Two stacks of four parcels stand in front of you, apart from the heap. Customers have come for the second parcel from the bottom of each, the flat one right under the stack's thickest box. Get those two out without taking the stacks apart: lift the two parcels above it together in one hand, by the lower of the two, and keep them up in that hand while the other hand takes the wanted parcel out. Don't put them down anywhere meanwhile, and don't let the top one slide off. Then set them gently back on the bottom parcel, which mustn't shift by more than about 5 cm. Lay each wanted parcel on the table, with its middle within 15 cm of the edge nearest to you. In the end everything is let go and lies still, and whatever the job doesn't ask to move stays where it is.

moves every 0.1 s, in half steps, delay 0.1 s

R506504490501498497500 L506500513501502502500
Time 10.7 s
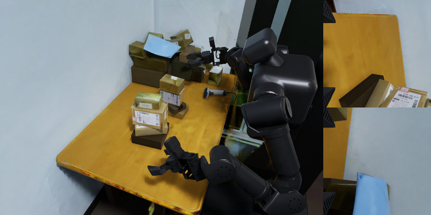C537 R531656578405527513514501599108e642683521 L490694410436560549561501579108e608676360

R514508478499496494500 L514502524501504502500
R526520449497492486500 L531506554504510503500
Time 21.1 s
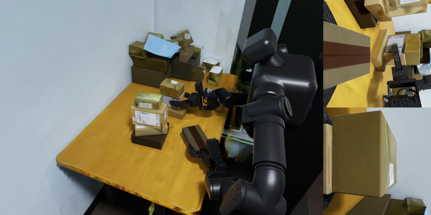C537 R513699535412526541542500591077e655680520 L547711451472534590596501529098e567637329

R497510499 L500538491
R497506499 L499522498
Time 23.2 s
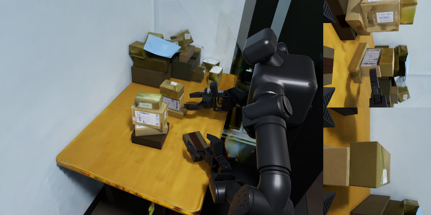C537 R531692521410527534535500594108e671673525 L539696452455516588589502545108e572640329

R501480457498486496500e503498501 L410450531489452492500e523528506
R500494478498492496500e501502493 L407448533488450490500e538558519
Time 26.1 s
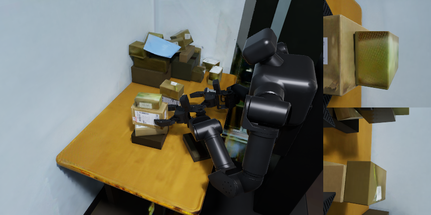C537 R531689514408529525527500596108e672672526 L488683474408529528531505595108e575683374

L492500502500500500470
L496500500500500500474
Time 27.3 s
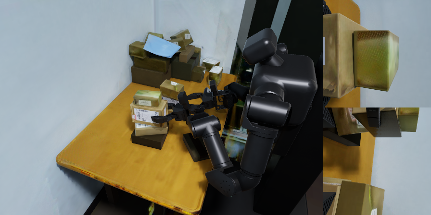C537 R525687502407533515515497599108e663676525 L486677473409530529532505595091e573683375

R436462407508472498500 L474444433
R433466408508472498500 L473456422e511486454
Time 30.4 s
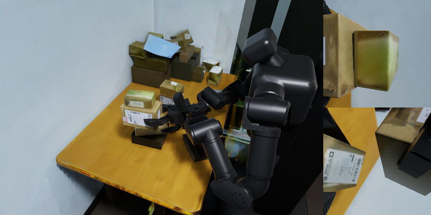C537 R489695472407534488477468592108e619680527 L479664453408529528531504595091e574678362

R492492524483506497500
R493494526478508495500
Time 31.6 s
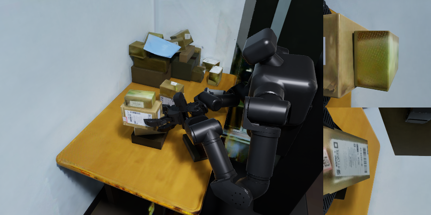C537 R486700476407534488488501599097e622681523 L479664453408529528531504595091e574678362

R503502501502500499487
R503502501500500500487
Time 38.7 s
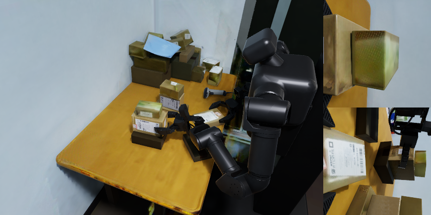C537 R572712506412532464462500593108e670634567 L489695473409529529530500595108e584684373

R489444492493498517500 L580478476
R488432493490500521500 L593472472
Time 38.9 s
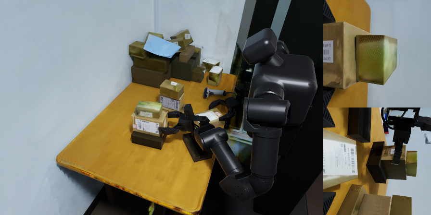C537 R571707506411526464462500593108e670633567 L495692471408528529530501595108e587683370

R489448496493500517500 L575480481
R494468496495500509500 L550488489e536490482
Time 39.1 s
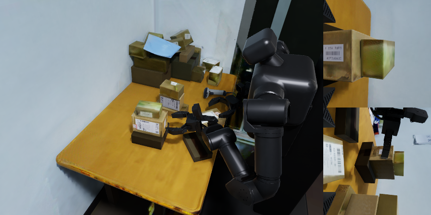C537 R569700505409518463462500593108e670634567 L504690468409528529530501595108e591681366

R498488496 L522494494e524496495
R501496497 L508500498
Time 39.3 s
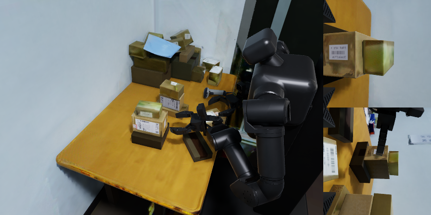C537 R569698505408516463462500593108e670634567 L508689467409529529530501595108e594680364

hold
hold
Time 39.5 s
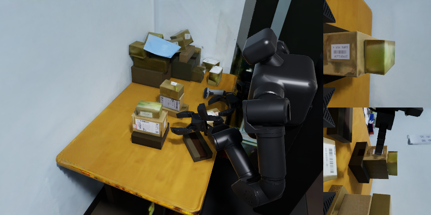C537 R569698505408515463462500593108e670634567 L509689467409529529531500595108e595680364

hold
hold
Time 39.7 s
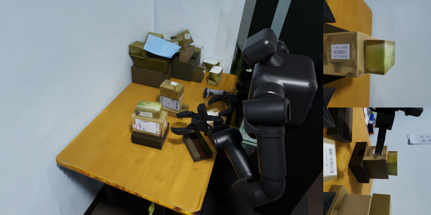C537 R569698505408515463462500593108e670634567 L509689467409529529531500595108e595680364

hold
hold
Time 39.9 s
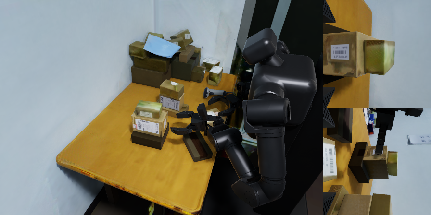C537 R569698505408515463462500593108e670634567 L509689467409529529530500595108e595680364

hold
hold
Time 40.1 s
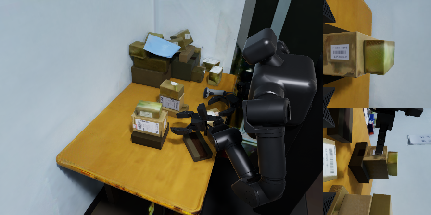C537 R569698505408515463462500593108e670634567 L509689467409529529530500595108e595680364

hold
hold
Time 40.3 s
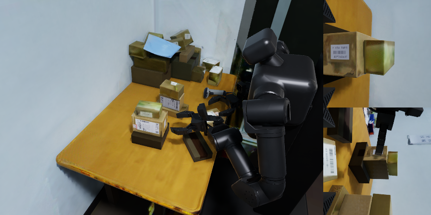C537 R569698505408515463462500593108e670634567 L509689467409529529530500595108e595680364

hold
hold
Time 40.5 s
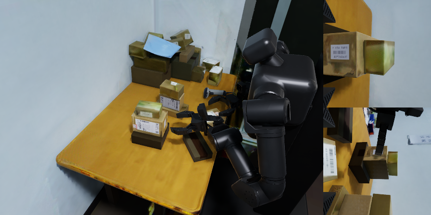C537 R569698505408515463462500593108e670634567 L509689467409529529530500595108e595680364

done
